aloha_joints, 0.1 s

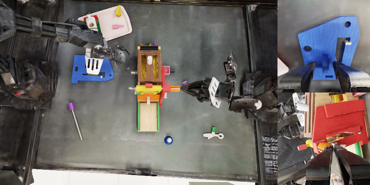R joints 28 -17 56 -87 40 -155, -23 -114 164, 31 80 -50, -19 -47 -86, 0. L joints 18 7 37 6 60 11, 99 239 26, -1 25 -97, -100 -2 0, 37. Camera -225 26 863, 25 2 -97, 5 -100 0
[0.323, 0.124, 0.646, 0.097, 1.045, 0.197, 0.59, 0.483, -0.296, 0.971, -1.517, 0.695, -2.700, 0.00]

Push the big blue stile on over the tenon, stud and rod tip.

[0.322, 0.124, 0.654, 0.098, 1.041, 0.196, 0.59, 0.483, -0.296, 0.971, -1.517, 0.695, -2.699, 0.00]
